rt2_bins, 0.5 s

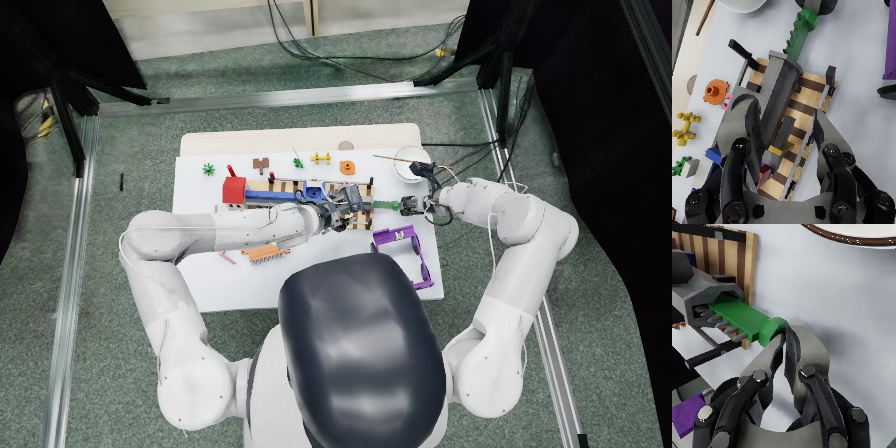R 481 -206 32, 27 61 -74, 11 -79 -61, 0. L 449 -51 108, 39 -67 -63, -92 -28 -27, 44. Camera 9 16 1235, 33 -2 -94, -5 -100 0

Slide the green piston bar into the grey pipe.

0 129 139 128 128 128 128 255 128 128 128 128 128 128 167
